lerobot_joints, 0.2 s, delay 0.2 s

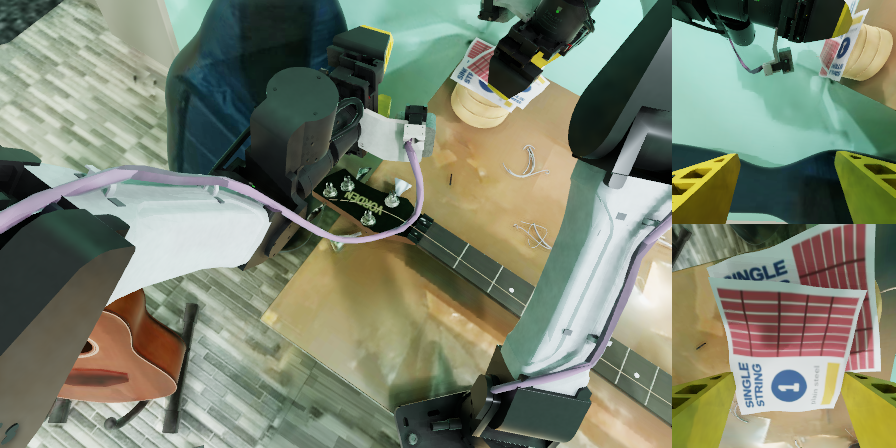R joints -22 136 130 -86 0 -54, 418 -397 104, -3 1 -100, 54 -84 -2, 79. L joints -46 116 59 52 1 75, 385 -172 168, 68 -73 -8, -24 -12 -96, 73. Camera 56 -12 545, 37 -17 -91, -20 -98 10
{"right_j1.pos": -21.9, "right_j2.pos": 135.5, "right_j3.pos": 130.3, "right_j4.pos": -86.3, "right_j5.pos": -0.1, "right_j6.pos": -54.4, "right_grip.pos": 83, "left_j1.pos": -46.1, "left_j2.pos": 115.6, "left_j3.pos": 58.8, "left_j4.pos": 52.1, "left_j5.pos": 0.6, "left_j6.pos": 75.1, "left_grip.pos": 77}

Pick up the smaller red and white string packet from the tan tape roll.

{"right_j1.pos": -21.6, "right_j2.pos": 129.9, "right_j3.pos": 125.6, "right_j4.pos": -85.8, "right_j5.pos": 0.2, "right_j6.pos": -39.4, "right_grip.pos": 78, "left_j1.pos": -51.4, "left_j2.pos": 120.0, "left_j3.pos": 61.6, "left_j4.pos": 56.9, "left_j5.pos": 4.1, "left_j6.pos": 86.0, "left_grip.pos": 62}
